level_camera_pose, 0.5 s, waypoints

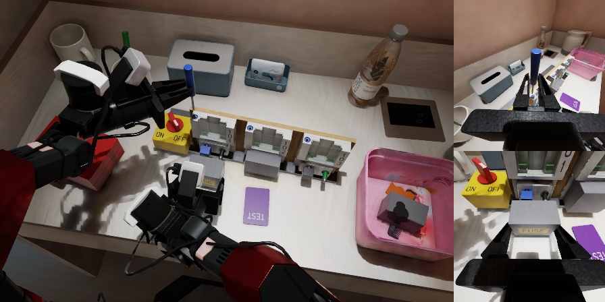R -50 659 316, 21 44 87, 97 -1 -23, 75. L -71 465 406, 85 14 51, 52 1 -86, 13. Camera 692, 0 86 51, 100 0 0
R487665329521544587597499477075 L482616351585514551552501414013

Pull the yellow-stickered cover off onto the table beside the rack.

R470662328488544589599500513034 L470619365573520566567499426000
